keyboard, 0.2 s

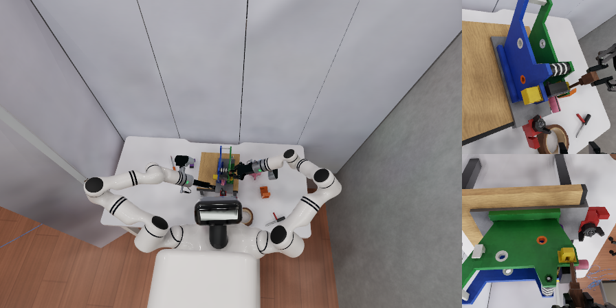R 13 1166 533, -79 61 7, -8 1 -100, 16. L -96 1162 459, 63 77 12, 76 -57 -33, 29. Camera 1465, 0 88 48, 100 0 0

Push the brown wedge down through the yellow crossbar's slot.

R> w1 i2 e1 x16
